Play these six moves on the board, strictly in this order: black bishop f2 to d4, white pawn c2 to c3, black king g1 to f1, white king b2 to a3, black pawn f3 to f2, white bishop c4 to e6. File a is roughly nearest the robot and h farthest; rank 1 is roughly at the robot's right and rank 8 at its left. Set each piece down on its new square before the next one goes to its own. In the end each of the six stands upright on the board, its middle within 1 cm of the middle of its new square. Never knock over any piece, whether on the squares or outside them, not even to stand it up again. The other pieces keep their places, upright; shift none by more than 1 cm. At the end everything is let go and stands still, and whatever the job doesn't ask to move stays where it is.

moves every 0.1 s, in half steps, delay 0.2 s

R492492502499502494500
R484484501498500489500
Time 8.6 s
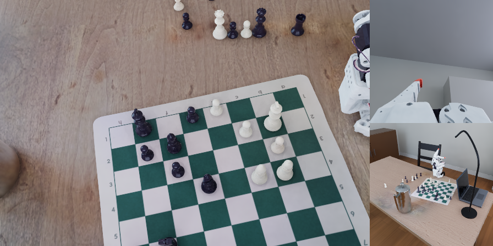C562 R566545316550413497514505599115

R466468503498500474500
R451458505497498466500
R426448505498498454492
R406442505496498443492
R380448504496500429481
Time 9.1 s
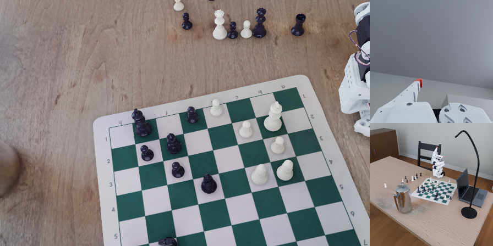C562 R557538317529404499517504599114

R361454503497500420485
R350476498499500417473
R347494496501500418480
R349522493503498415469
R359540489505498416479
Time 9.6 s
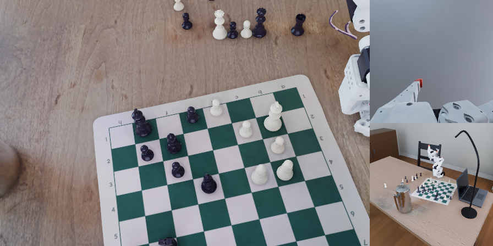C562 R521527319459409503518495598085

R369562485506496414471
R379578482508496415481
R397596480509494416478
R413606478509494416486
R436616477511492415489
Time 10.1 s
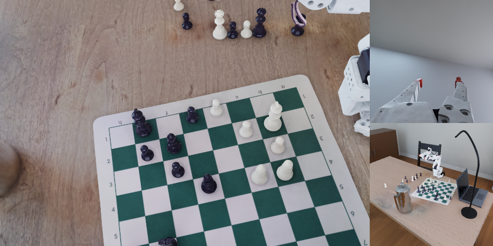C562 R485543317405468500507479598043

R453622477512492416495
R477626477512490416500
R494628477512488416500
R516620480512488416500
R531614483513488419500
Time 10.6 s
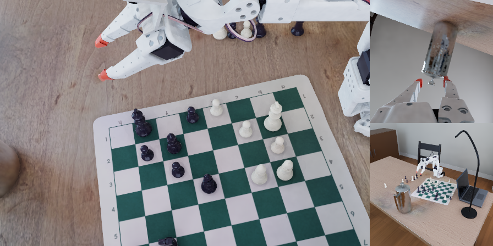C562 R472576312412547495481474595030

R541592487510488429500
R545576488510488436500
R538552490507490451500
R535538492505492462500
R523522494503494475500
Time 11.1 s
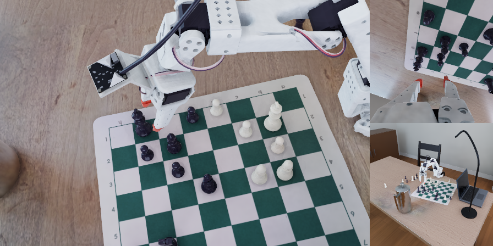C562 R482602309462592495458487590030

R515514496501496484500
R506504495
R502500494
R501498496
hold
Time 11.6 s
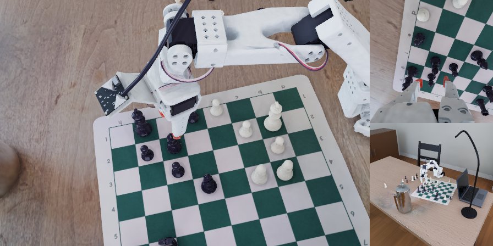C562 R487607309479598496453493588030

hold
hold
hold
hold
hold
hold
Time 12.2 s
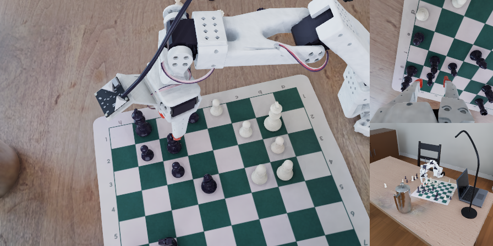C562 R487607308479598496453493588030

R500516500
R500532500499500497500
R503544499500504493500
R500550500500506493500
R502548508501508491500
R501538516500510493500
R502520501499504497491
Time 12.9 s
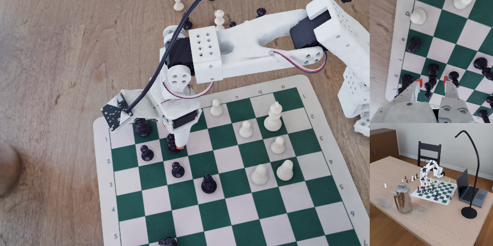C562 R487615308483598497453495588030

R503510485499496497491
R501502484500496500479
R502504487500496500484
R501500496500500500491
R498500499499502502495
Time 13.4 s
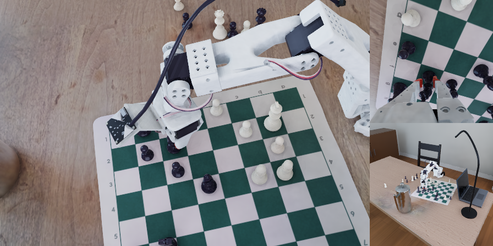C562 R488619307486599497451496587014

R511480491499496504495
R523458482498492506495
R547468467499482504490
R567490456499476502490
R579504453501470498490
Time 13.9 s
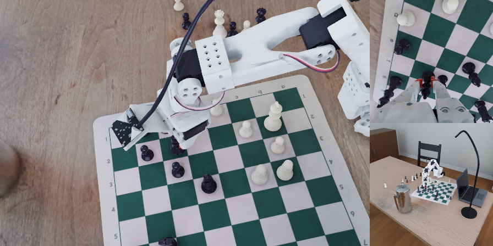C562 R491614304484599495446495584013

R576504453500468500490
R560508463500474500490
R542510475500480500490
R518506488500490500490
R505502496
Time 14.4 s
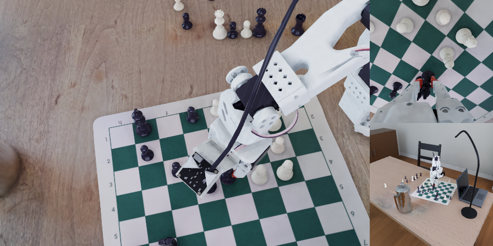C562 R508615293486599492427496568013

hold
hold
R495510507500506500490
R494522513501510498490
R498520510502506497490
R500516507
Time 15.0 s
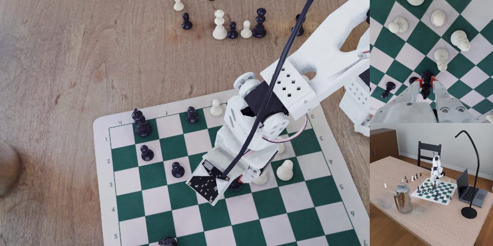C562 R509616292486599491425495566013

R498510506
R501508506
R495502507500506500514
R492498509500508500508
R488476506498506503506
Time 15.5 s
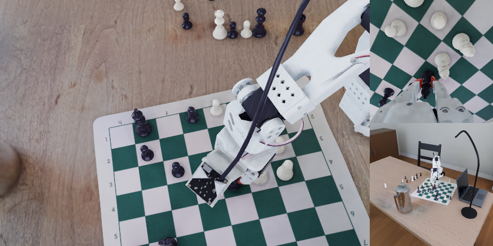C562 R510619292487599492426496567013

R491458503498504506500
R503464524501506498500
R517480546507506490500
R521494568507516483500
R523500582508526479500
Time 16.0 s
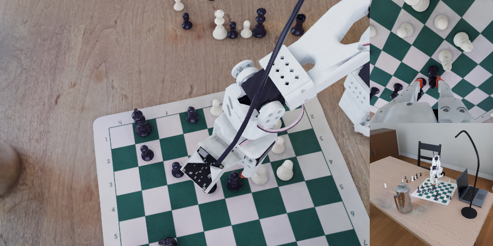C562 R509613295487599493429496570020

R520500570504526483500
R515500552502520490500
R509500528500510493500
R504500512501506496500
R502500504
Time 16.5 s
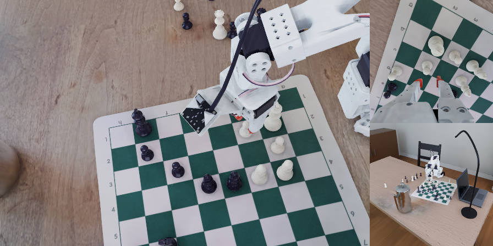C562 R513613310498600498441500580020

hold
R502500504
R502500504
hold
hold
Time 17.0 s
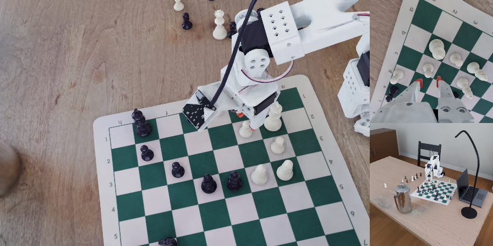C562 R514613311500600498442501581020

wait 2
R497510501
R496520499
R497528501
R500532500
R500526500
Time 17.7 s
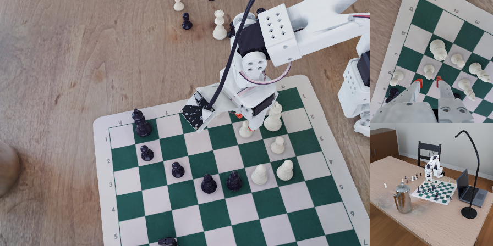C562 R513615311500600498442501582020

R500520500
R500510500500498500489
R502506501500498500489
R500502500500500500493
hold
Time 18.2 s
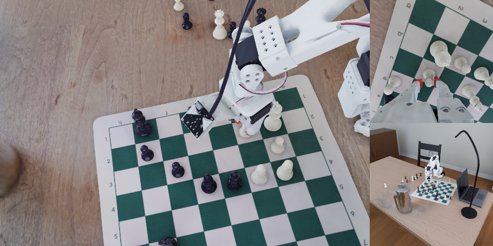C562 R513619311501600499442502581014

hold
hold
R500502500500500500489
R500502500500500500489
R500502500500500500491
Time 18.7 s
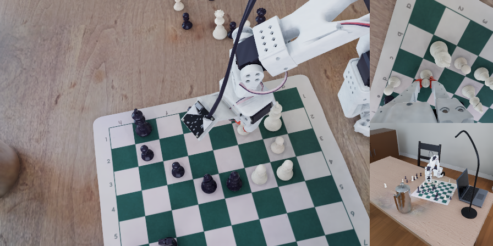C562 R513619312501600499442502581010

R500502500500500500491
R500502500500500500491
R502500501
hold
R503484485499490502491
R505466472499482504491
R513474463499474502491
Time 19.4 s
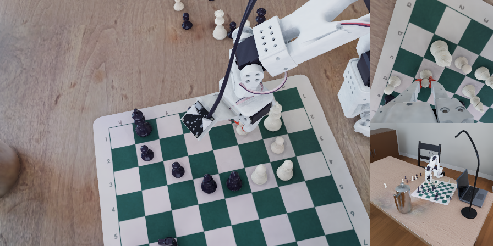C562 R513619311500600498442501581010

R520492458500470500491
R518496464500474500491
R512496472500480500491
R506496485500488500491
R502496494
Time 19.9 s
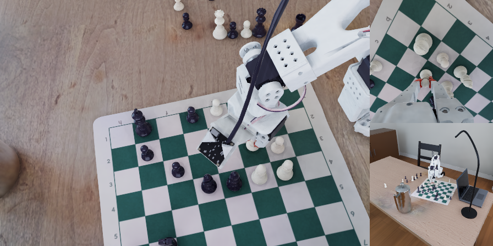C562 R517617303501600499427502569010

R499494497
R501494496
R499496497
R499496497
R501496498
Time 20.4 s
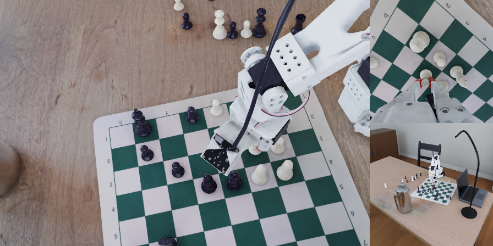C562 R517617302501600499425502566010

hold
hold
hold
hold
R497510498
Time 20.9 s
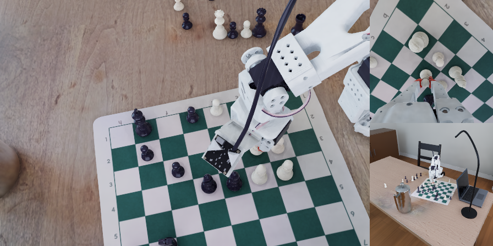C562 R518617302502600499425502566010

R492518497
R497520498
R498516499
R500510500
R502508501499500502491
R495502507499506502514
R488498514500512500508
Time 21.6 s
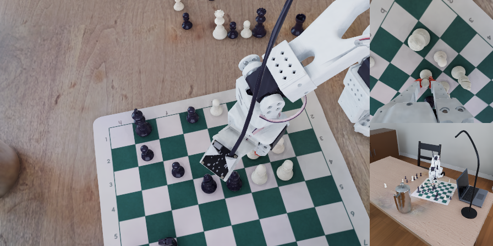C562 R517619302501600499425502566010

R489474509499508502505
R491452506499504504500
R479436505498514510500
R470428508496526512500
R444452517494540520500
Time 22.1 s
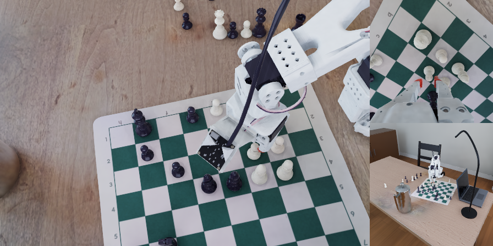C562 R516613303500600498426501568017

R424482522492550526500
R412498529490554525500
R402500532489556529500
R400500535487556532508
R400498535486554531508
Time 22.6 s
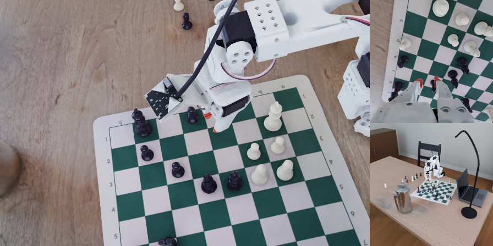C562 R499605307480598495456495589017

R409498532487546530506
R418500531486538527500
R445502523490526518500
R466502518493518510500
R482502509495512504500
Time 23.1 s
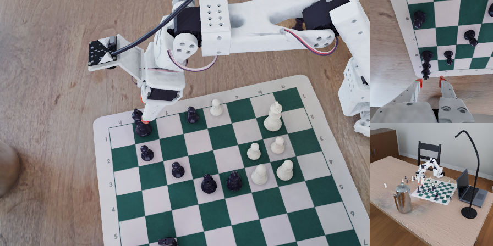C562 R477605314455589498493499600024

R493502507497506501500
R500502507
R500502507
R499504504
R500504507
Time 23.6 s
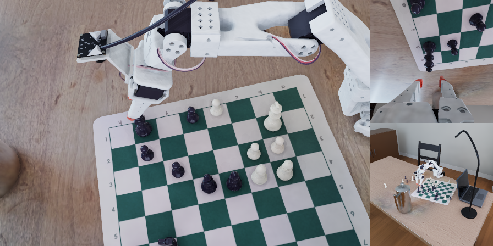C562 R473604315451587498498501600024

R499502504
hold
hold
hold
hold
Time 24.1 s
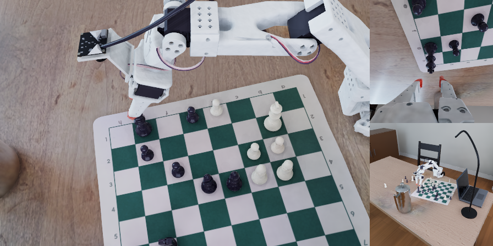C562 R473605315452588498499501600024

R500514500
R497528501498502499500
R500542500499502494500
R500546500
R503546499500500493500
R503534499500500493500
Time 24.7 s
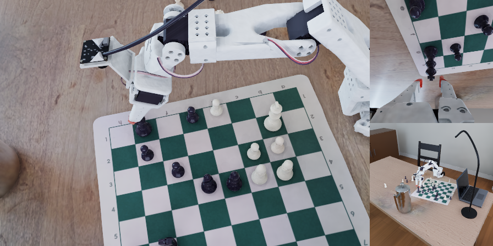C562 R473610315452588498500502600024

R500516500501500498491
R497502501501500503491
R500500500501500503493
hold
hold
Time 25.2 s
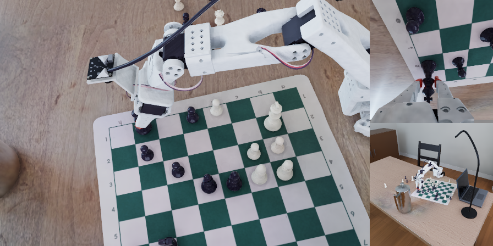C562 R473616315455589498500502600017

hold
R500500500501500498491
R500500500500500500491
R500500500500500500492
R500500500500500500492
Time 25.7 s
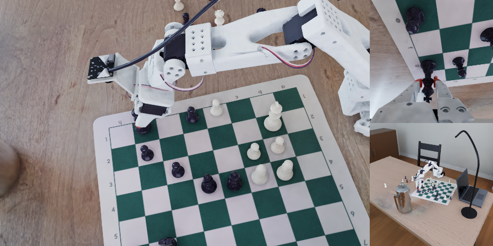C562 R473616315455589498500502600016

R499500502500500500492
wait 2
R510482500501500503490
R519466501
R532474500
R543494501
R542504495500498500490
R531500487500496500490
